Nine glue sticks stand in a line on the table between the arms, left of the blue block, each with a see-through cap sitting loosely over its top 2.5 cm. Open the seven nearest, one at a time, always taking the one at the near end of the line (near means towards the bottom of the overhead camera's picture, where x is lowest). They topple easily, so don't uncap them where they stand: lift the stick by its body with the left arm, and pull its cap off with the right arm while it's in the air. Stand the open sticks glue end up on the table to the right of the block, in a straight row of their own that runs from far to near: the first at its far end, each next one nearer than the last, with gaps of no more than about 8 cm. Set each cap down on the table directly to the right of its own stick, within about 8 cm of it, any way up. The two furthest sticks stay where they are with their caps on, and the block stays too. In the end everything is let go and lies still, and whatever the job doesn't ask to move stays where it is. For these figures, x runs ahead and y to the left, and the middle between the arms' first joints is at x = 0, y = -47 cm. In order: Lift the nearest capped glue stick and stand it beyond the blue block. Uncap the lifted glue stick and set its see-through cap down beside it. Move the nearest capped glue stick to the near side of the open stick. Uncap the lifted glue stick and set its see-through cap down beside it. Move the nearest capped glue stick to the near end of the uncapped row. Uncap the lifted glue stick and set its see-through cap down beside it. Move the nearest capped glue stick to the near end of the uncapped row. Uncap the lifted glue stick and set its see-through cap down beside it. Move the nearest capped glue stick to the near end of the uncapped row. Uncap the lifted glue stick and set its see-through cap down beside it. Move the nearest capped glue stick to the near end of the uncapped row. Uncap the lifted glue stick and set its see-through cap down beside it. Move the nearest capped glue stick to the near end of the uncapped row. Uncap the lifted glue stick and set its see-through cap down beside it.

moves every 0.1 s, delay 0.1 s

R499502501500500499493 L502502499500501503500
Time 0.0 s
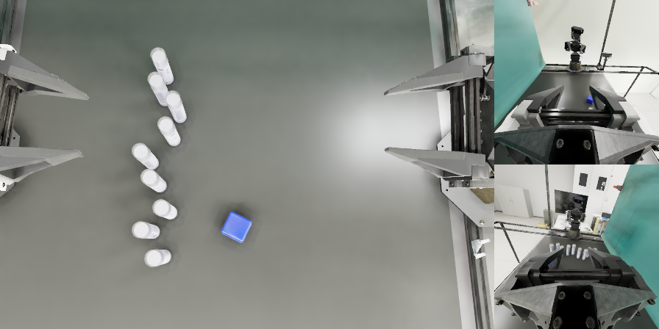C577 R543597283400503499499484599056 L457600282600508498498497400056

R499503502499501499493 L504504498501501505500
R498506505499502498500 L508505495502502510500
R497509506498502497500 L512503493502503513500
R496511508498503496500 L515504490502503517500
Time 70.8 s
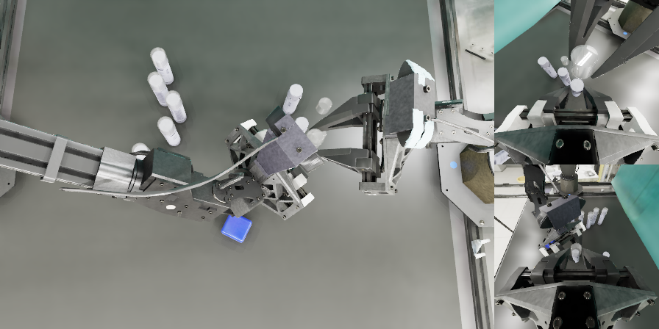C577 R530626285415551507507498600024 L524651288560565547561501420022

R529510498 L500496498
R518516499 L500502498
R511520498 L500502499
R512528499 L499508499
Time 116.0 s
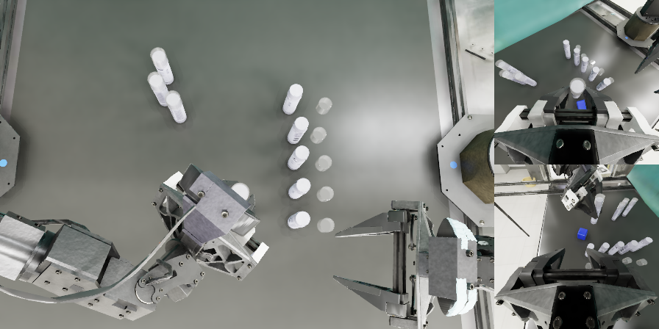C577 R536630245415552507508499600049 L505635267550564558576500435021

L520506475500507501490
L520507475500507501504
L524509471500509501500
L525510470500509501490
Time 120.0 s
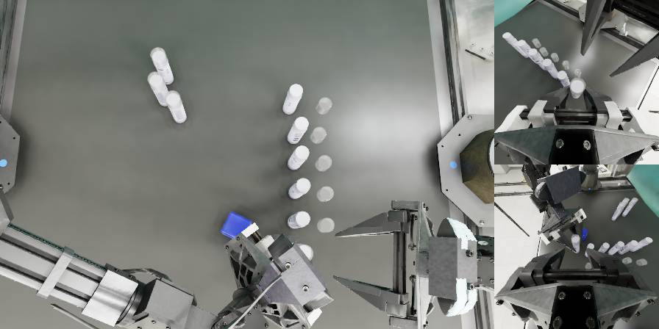C577 R535630245415552507508499600049 L525649249561564547561500421021

R495504500 L497503495
R489507500 L497503495501501501504
R482511501 L497503495
R476512503 L498503496500501501490
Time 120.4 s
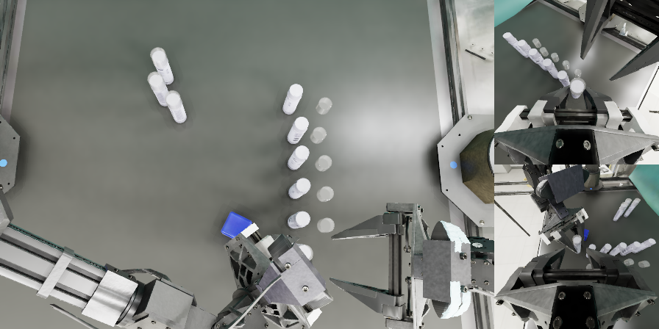C577 R533632245415552506507499600049 L525649249561564547561500421021

R478512503 L498503495
R480511503 L498503495500501501504
R483509503 L498503496
R485509503 L498502496500501500490
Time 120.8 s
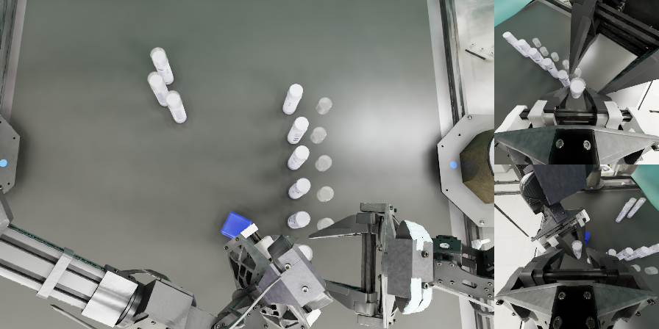C577 R526636245415552507507499600049 L525649247561565546560500420021

R490506503
R494503503 L501500504501500499504
R497501503500501500465 L502500508
R497501503500501500465 L502500509501499500490
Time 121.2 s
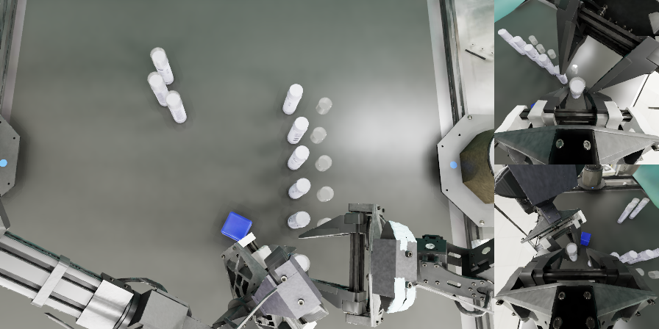C577 R524637245415552506506498600036 L524649246562564545559500420021

R498501505500501500478 L501501507
R498501505500502500491 L499501501500500500504
R499501505500502500491
R499501505500502500491 L499501501501500500490
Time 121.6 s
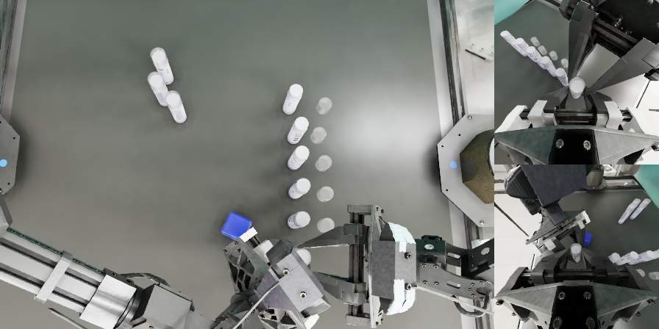C577 R524637245415552506506498600024 L525649247561565546560500420021

R499488505
R499475505 L500501501501500500504
R505465504
R511462504497502501490 L499502499500500501490
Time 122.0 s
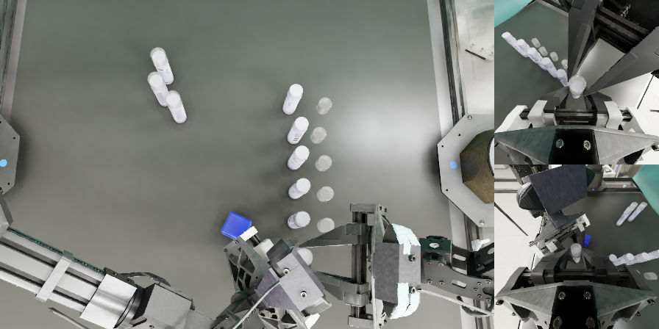C577 R524631245415552507506496600024 L525649248561564547560501420021

R524480502497502500490 L499502498
R534497499497501500490 L499502498500501500504
R541512499 L499502498
R529512502 L499501500500500500490
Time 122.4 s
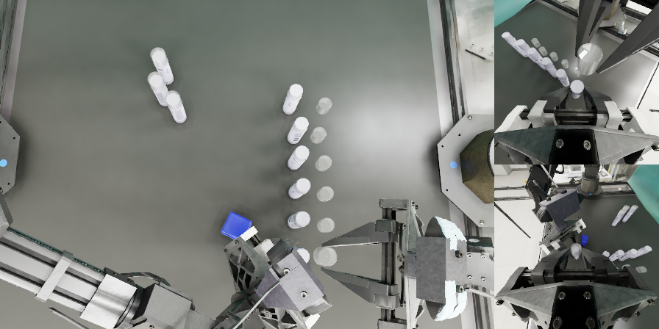C577 R534627245414551506507499600024 L525649248561564546560500420021

R519522504 L499508500
R514533506 L499513499500500501504
R515543504 L499518500
R511531503503500499490 L499514500500500501490
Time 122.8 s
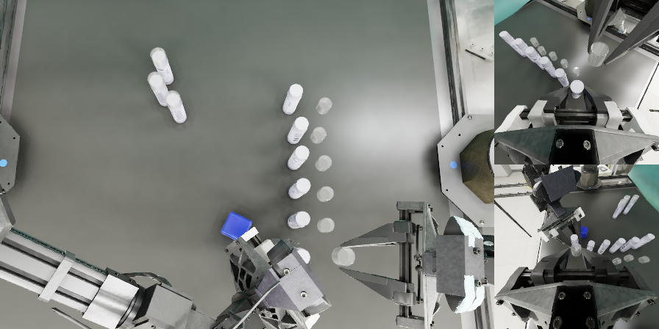C577 R539635245414551506508502600024 L525651247561564546560500420021

R507532504503500499490 L499514500
R503538504 L498515500500500501504
R503545505503500499490 L498516501
R503533505503499499490 L498513501500500501490
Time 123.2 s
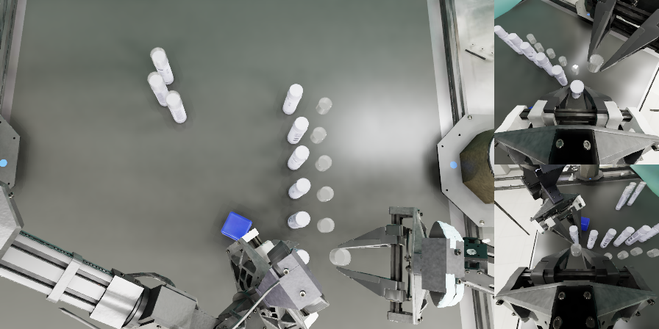C577 R540647245415552507509501600024 L526654247562564546560500420021

R504532505503499499490 L497516501
R504537506 L497520503501499501504
R504535506503500499490 L496523503
R504529507503499499490 L496523502501500502490
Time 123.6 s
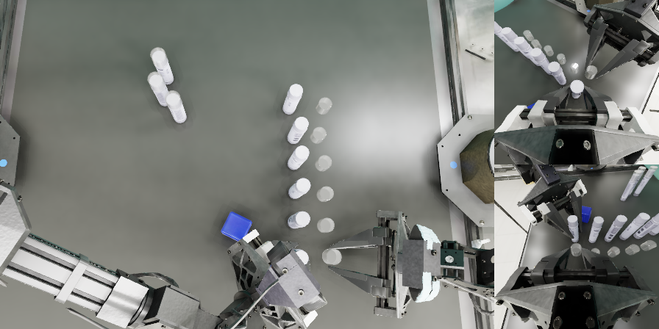C577 R540658244415552507508501600024 L526658247562564546560499420021

R504523507 L496518501
R504521507 L494517502500500503504
R504514508 L494517502
R504508508 L493517502500499503490
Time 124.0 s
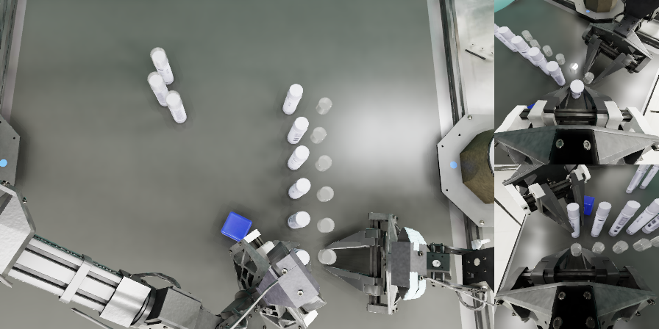C577 R540664244415552506507500600024 L527658247563563546559499419021

R504504508 L493517502500499503490
R504504508 L493517502500499503504
R504504508502501499514 L496511502501500503514
R504504508502502499505 L498505502501500504509
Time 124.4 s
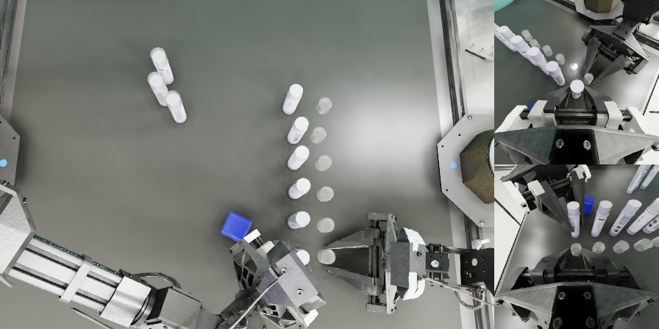C577 R540664244414551506507499600026 L527659247563563546560498420025

R504504508502502499512 L499504502500500503517
R504502507501501499507 L500501501500499501511
R503501506501501500505 L500502502500499501506
R504501506 L500502503
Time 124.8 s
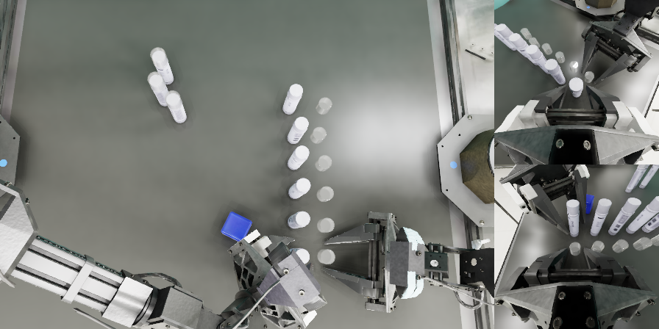C577 R540665245415552507507499600037 L527660247562564546559500420041

R503501506 L500502503
R504501506 L499502502
R505495506 L497487500
R507489506 L495473497
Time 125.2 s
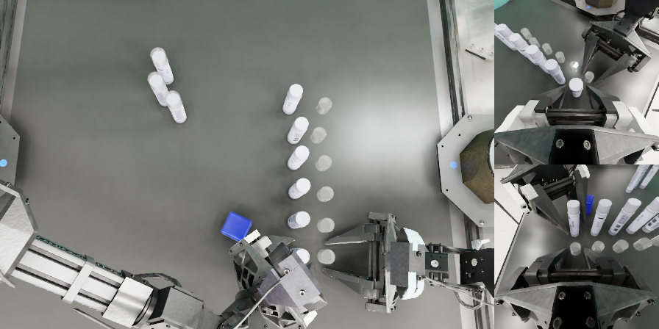C577 R540664245415552507507499600037 L526660247561565546559501420041

R506490506 L496473497
R507489506 L495461493498500497500
R509486508 L491456491
R510483507 L488450490
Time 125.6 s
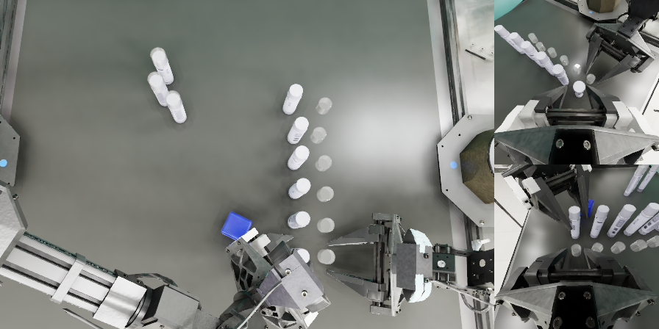C577 R541660244414551507507499600037 L525651247560564547561501421041

R508489507 L489465491
R507483505500501499512 L482473502499494500511
R507474503501501499512 L474477514500488501511
R503469497500501499507 L469480525500483500506
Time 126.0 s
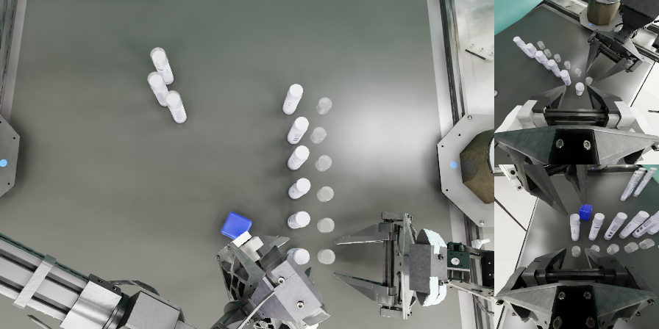C577 R543653244415551507507498600048 L520641248557564551566501425051

R498471492 L468488529499481500500
R496479493 L475494523499485500500
R494480491 L475495525500485500500
R492477488 L473495532500483500500
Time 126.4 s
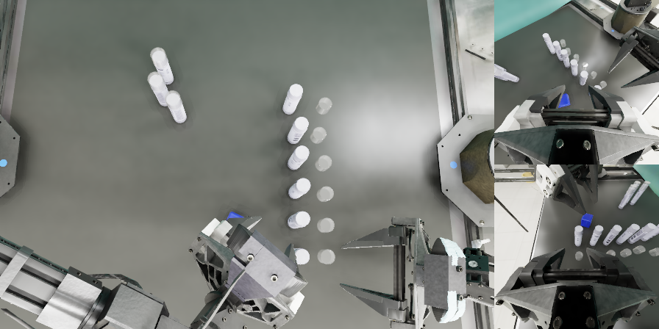C577 R541644241415552507507497600049 L512638255547564561579500438051

R492480490 L476496529500485500500
R493481491 L476496531500484500500
R492480490 L472497532500482501500
R493482492 L476497528500485501500
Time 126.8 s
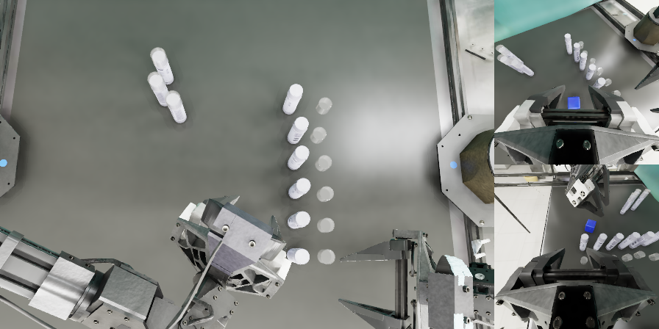C577 R539638235415552506506497600049 L504638265534564569589500455051

R493484494 L475496530500484501500
R494485495 L472498532500482501500
R494487497 L475498528500485500500
R495489498 L474498529500484500500
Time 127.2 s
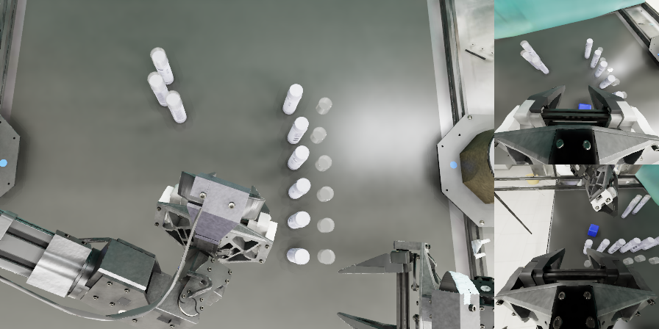C577 R537633232415552506506498600049 L496637274521564574596500473051

R496490500 L471498531500482501500
R497492500 L474498527500485501500
R497494502 L474501529500484501500
R498496503 L471505531500481501500
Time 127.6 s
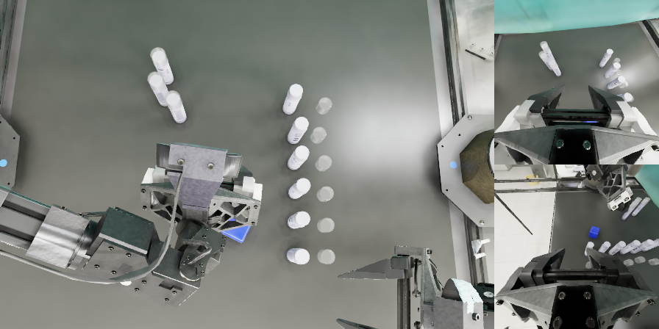C577 R536631231415552506506498600049 L489636283508564576600499491051

R498497503 L476505525500485502500
R498497503 L478511524500484502500
R498497503 L479516523500483501500
R498497503 L480517520500485502500
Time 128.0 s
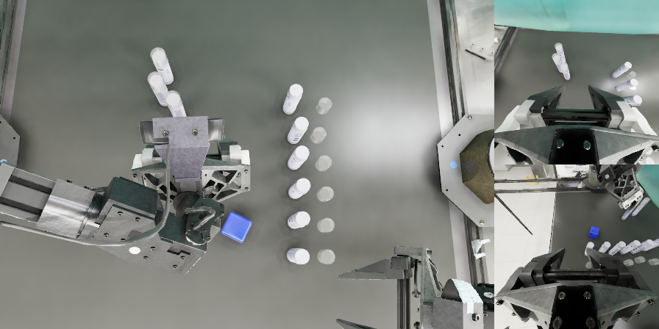C577 R536631231415552507506498600049 L483638291493565576599498511051

R499497502 L483521517501487503500
R499497502 L485523513501489504500
R499498502 L487523511501490504500
R499498502 L488520510501492504500
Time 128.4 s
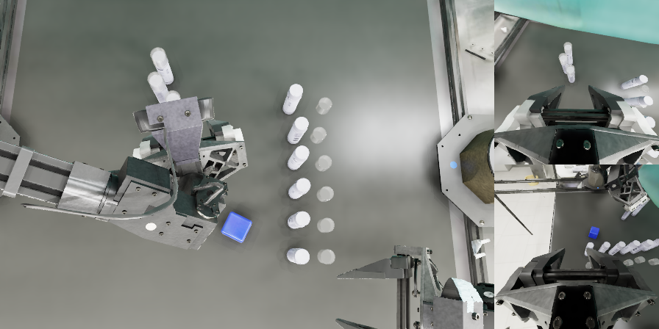C577 R536631231415552507507498600049 L480643296483565575597498524051

R499498502 L489517508500493503500
R499498502 L490513505500495503500
R499498502 L491513505500495503500
R499498502 L491513505501495503500
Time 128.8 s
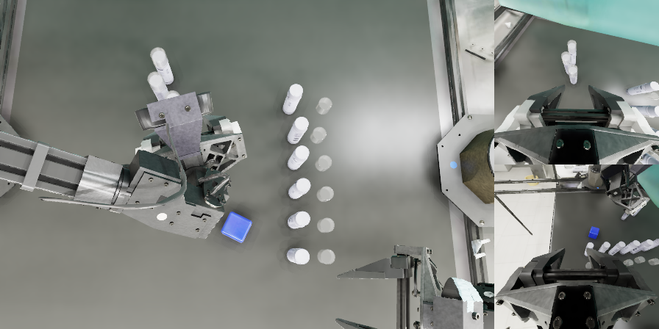C577 R536631232415552507507498600049 L479646297479565573596498529051

L491513506501495503500
L491513507500495503500
L492511505500495503500
L493509504500497503500
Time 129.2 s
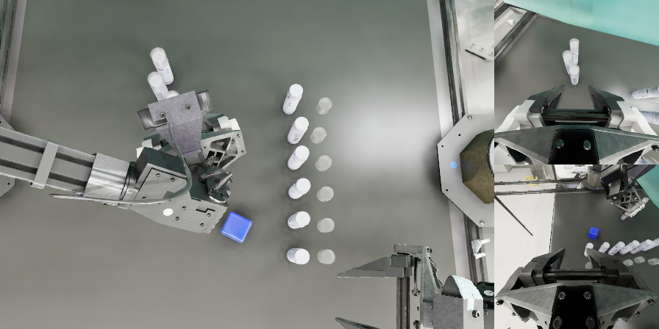C577 R536630232415552507507499600049 L478649299475565572594499533051

L494507502500498502500
L494506501
L494505501
L494505501
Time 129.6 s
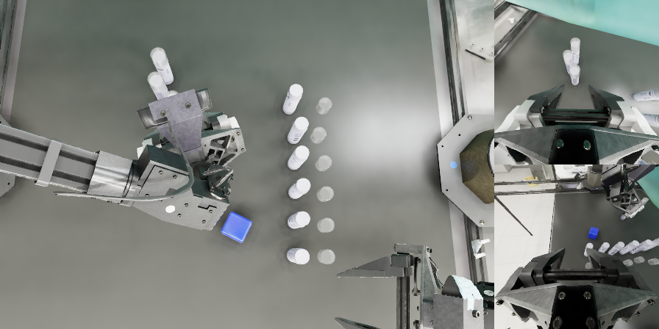C577 R536630232415552507507499600049 L478649299475565572594498534051

L494505502
L494505502
L494505501
L494505501
L496504501
L497502501
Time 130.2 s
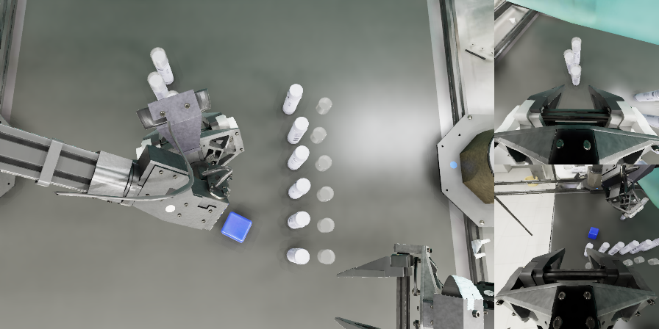C577 R536630232415552507507499600049 L477650299474564572594500535051

L498501501
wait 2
L497505505
L494509510
L493513516501500501494
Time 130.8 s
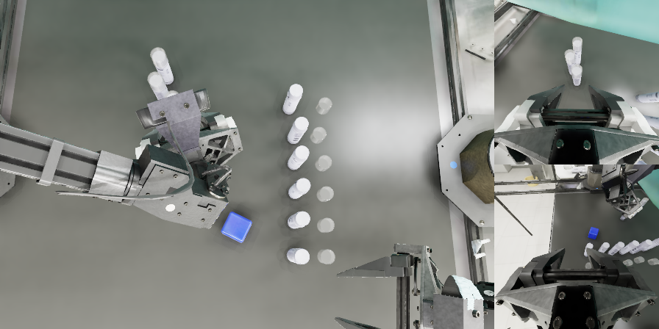C577 R536630232415552507507499600049 L476652301473564572594500535051

L492515519501500500494
L493515518
L494513516
L496511513
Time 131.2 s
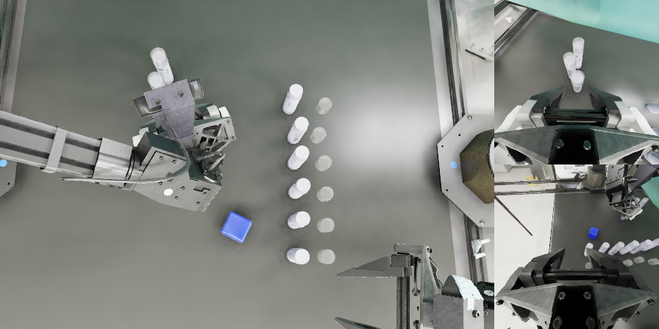C577 R536630232415552507507499600049 L473657307473564572594500535046

L496510511
L497508507
L498504503
L500501501500500500468
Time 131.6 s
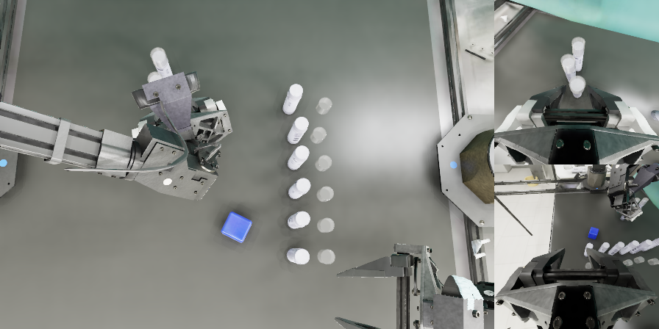C577 R536630232415552507507498600049 L472659309473564572594500535046

L500501501500500500468
L500501500500500500481
L500501500500500500493
L500501500500500500493
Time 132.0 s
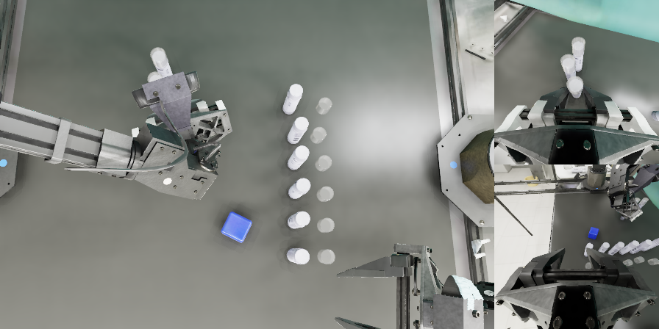C577 R536630232415552507507498600049 L472659309473564572594500535021

L500501500500500500493
L502486496
L503473491
L508459485500504500490
L513448481500508497490
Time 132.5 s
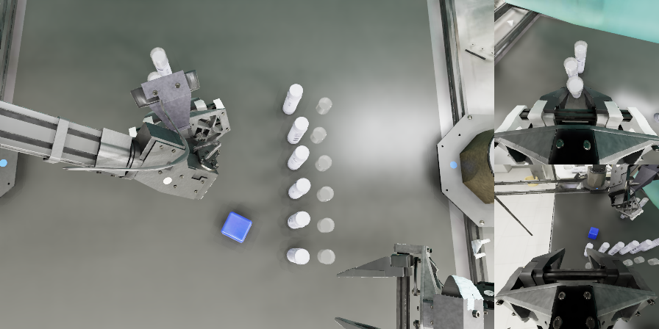C577 R536630232415552507507498600049 L471655309470562572593503536021

L519446473499515496504
L522447468499520497500
L526461465499521497490
L529473462500520496490
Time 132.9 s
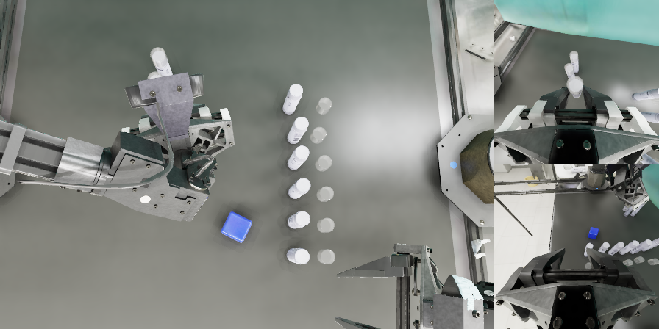C577 R536630232415552507507498600049 L477640300484563576598504518021

L526482467500516496504
L527486466499516496500
L528490464499517497490
L528493464500516498490
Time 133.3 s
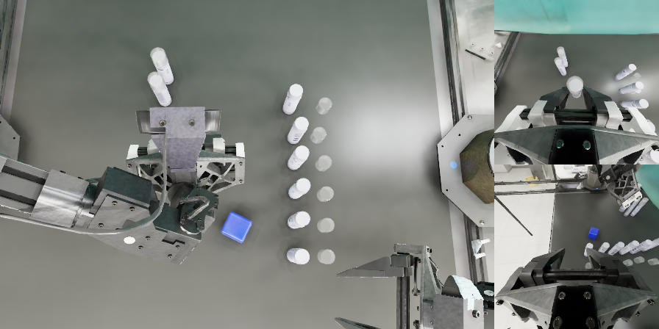C577 R536630232415552507507498600049 L484637290499564577600502499021

L528495462500517499504
L529495461500518498500
L528495463500517498490
L528495462500517498490
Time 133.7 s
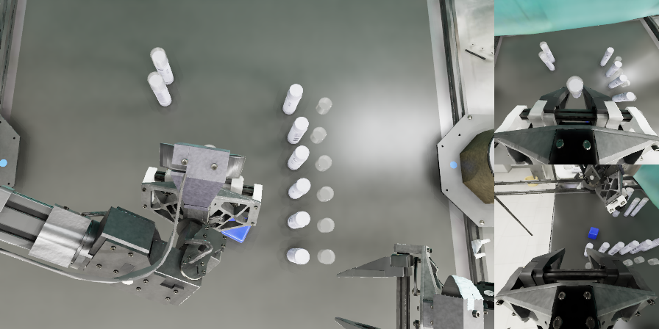C577 R536630232415552507507498600049 L493637279513564576598502481021

L529494461499517498504
L528494462499516498500
L528493461499516498490
L529493460500517498490
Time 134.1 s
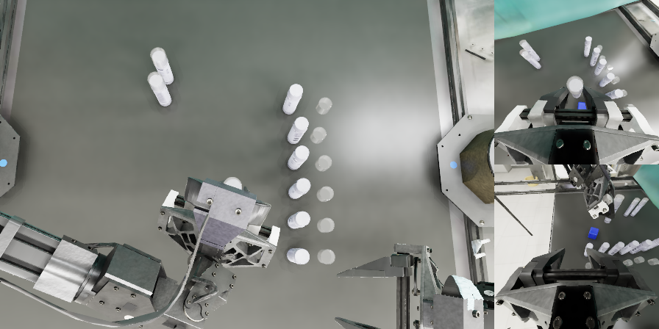C577 R536630232415552507507499600049 L501638268526565572593503464021

L527493461500517497504
L527493460500517497500
L528492458499518498490
L527491460499517498490
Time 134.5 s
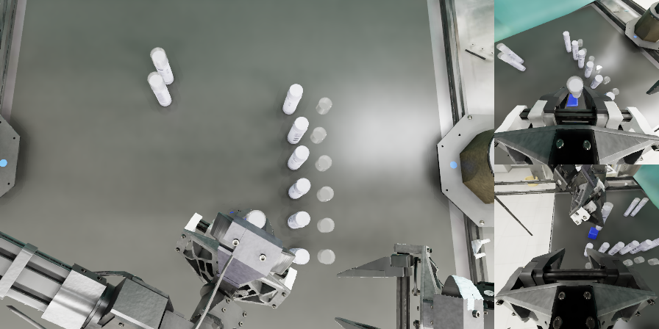C577 R536630232415552507507498600049 L509638257539565566585503447021

L526493459499517497504
L527495459499518497500
L523496463499516497490
L521500466499515497490
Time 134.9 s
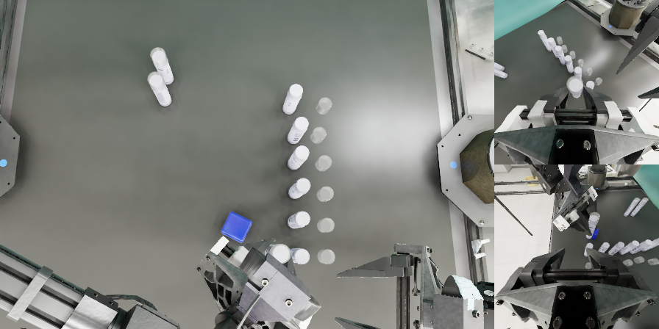C577 R536630232415552507507499600049 L517640246550565557574503433021

L519504470499514497504
L517504473499513497500
L511499479499509497490
L509497482499507497490
